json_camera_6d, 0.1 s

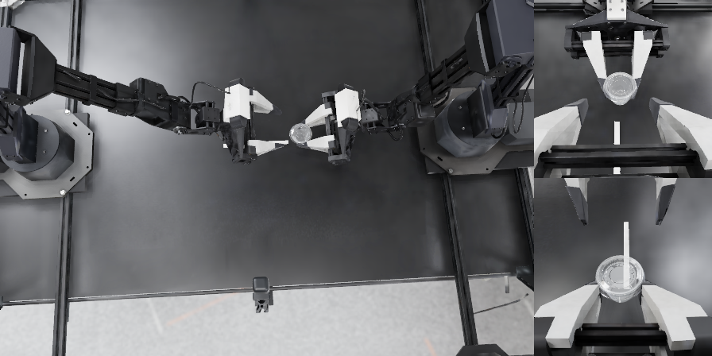R 78 -90 968, -91 15 39, -6 -97 24, 32. L 18 -100 920, 90 5 44, 5 97 -23, 66. Camera 971, -1 -24 -97
{"right": {"position": [0.078, -0.090, 0.968], "rotation": [-0.411, -0.191, -0.892, -0.062, -0.970, 0.236], "gripper": 0.032}, "left": {"position": [0.018, -0.100, 0.920], "rotation": [0.439, -0.230, -0.869, 0.053, 0.972, -0.231], "gripper": 0.066}}

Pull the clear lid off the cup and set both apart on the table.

{"right": {"position": [0.065, -0.093, 0.966], "rotation": [-0.403, -0.200, -0.893, -0.052, -0.969, 0.241], "gripper": 0.031}, "left": {"position": [0.020, -0.104, 0.920], "rotation": [0.444, -0.229, -0.866, 0.058, 0.972, -0.228], "gripper": 0.066}}
